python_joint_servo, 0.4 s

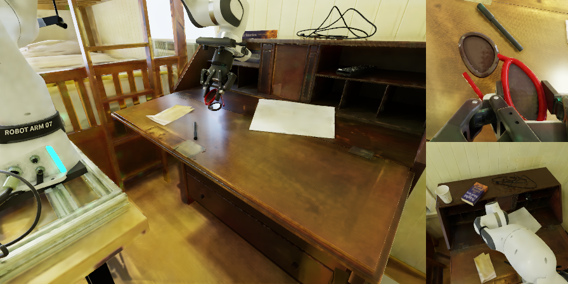R joints -31 33 26 -101 -20 99 -4, 495 -110 76, -54 -6 -84, -13 99 2, 49. Camera -37 -623 299, 63 61 -49, 68 -73 -3
arm.servo_j([-0.547, 0.574, 0.457, -1.760, -0.347, 1.720, -0.067])
arm.gripper.move(0.049)

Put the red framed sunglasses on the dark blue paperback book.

arm.servo_j([-0.484, 0.551, 0.514, -1.679, -0.511, 1.640, -0.289])
arm.gripper.move(0.009)
